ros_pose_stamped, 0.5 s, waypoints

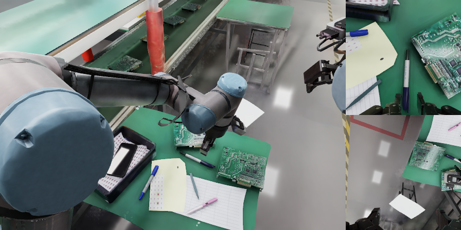R 374 -377 421, 47 -1 -88, 0 100 -1, 88. L 418 -122 93, 5 13 -99, 93 -36 0, 28. Camera -100 -66 756, 71 9 -70, 12 -99 0
right_pose: {position: {x: 0.3739, y: -0.3768, z: 0.4214}, orientation: {x: -0.002, y: 0.971, z: -0.005, w: 0.240}}
right_gripper: {position: 0.0876}
left_pose: {position: {x: 0.4181, y: -0.1218, z: 0.0932}, orientation: {x: -0.821, y: -0.567, z: -0.057, w: 0.037}}
left_gripper: {position: 0.0277}

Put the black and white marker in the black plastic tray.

left_pose: {position: {x: 0.4218, y: -0.1113, z: 0.0682}, orientation: {x: -0.830, y: -0.557, z: -0.030, w: 0.020}}
left_gripper: {position: 0.0279}
